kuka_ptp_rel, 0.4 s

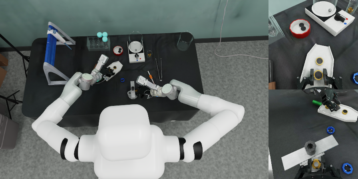R joints 66 56 -103 -109 59 14 10, 372 -31 68, 26 72 -64, 94 -34 0, 21. L joints -30 45 52 -90 -54 31 -2, 533 146 38, 62 -45 -65, -58 -81 1, 22. Camera -42 -16 1229, 34 0 -94, 0 -100 0

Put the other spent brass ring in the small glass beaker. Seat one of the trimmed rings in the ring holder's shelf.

R: PTP_REL {A1 2.96, A2 -2.97, A3 3.43, A4 10.07, A5 5.36, A6 2.15, A7 2.72}
R: GRIP(15.2)
L: PTP_REL {A1 1.98, A2 5.25, A3 1.33, A4 -11.65, A5 0.74, A6 0.90, A7 -2.06}
L: GRIP(15.1)
